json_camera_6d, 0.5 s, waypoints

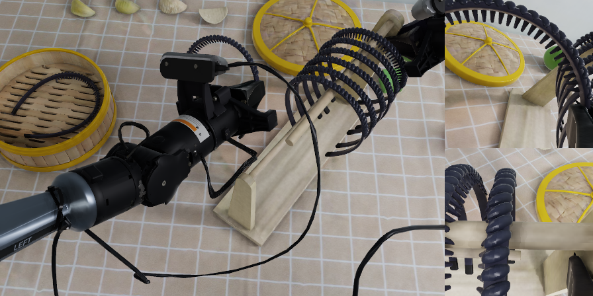R 250 -159 741, -61 -11 78, 61 -69 38, 11. L 44 -79 678, 59 -48 65, 79 17 -59, 2. Camera 753, 0 -50 -86
{"right": {"position": [0.250, -0.159, 0.741], "rotation": [-0.500, -0.713, -0.491, 0.614, -0.692, 0.380], "gripper": 0.011}, "left": {"position": [0.044, -0.079, 0.678], "rotation": [-0.174, -0.860, -0.479, 0.789, 0.170, -0.590], "gripper": 0.002}}

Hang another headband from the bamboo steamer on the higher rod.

{"right": {"position": [0.250, -0.159, 0.741], "rotation": [-0.500, -0.712, -0.492, 0.613, -0.693, 0.379], "gripper": 0.006}, "left": {"position": [0.056, 0.001, 0.579], "rotation": [-0.105, -0.503, -0.858, 0.742, 0.535, -0.405], "gripper": 0.000}}
